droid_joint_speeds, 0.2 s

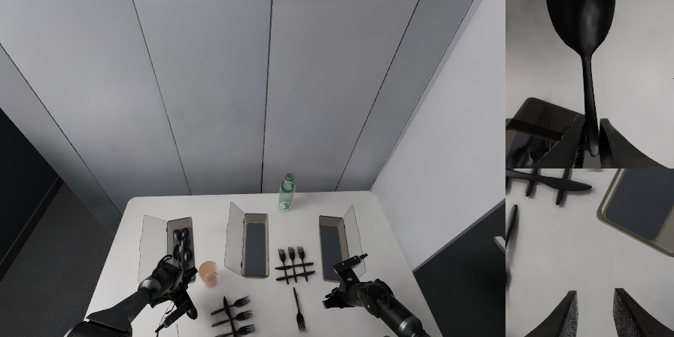R joints 19 56 -24 -4 45 4, 170 -261 125, 30 5 -95, 29 -96 5, 26. L joints -16 84 -32 10 38 116, 217 275 76, 13 12 -98, -65 76 0, 7. Camera -62 36 976, 68 -4 -73, -5 -100 1

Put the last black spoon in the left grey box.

[-0.02, 0.40, -0.20, 0.16, -0.03, -0.74, 0.67, 0.14, 0.05, -0.08, 0.02, 0.19, -0.66, 1.00]
